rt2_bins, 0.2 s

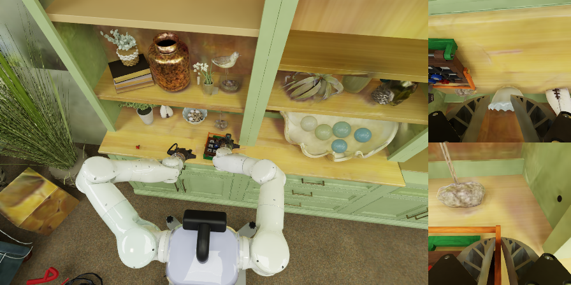R 685 -78 42, 83 -11 -55, -14 -99 -1, 5. L 547 160 113, 75 -13 -65, 15 99 -2, 24. Camera -100 -33 1222, 54 3 -84, 7 -100 1

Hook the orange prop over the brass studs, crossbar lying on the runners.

0 128 128 128 128 130 128 197 128 128 128 128 128 128 177
